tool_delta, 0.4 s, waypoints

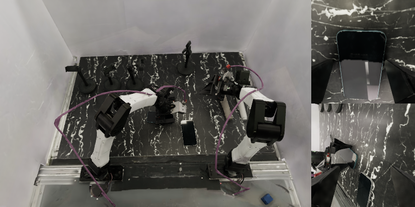R 246 844 555, -73 49 48, 63 76 17, 90. L 25 946 473, 38 92 -2, -7 0 -100, 90. Camera 962, -2 86 51, 100 2 0

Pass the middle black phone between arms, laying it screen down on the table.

R521424524542502510501 L496502502500498499501
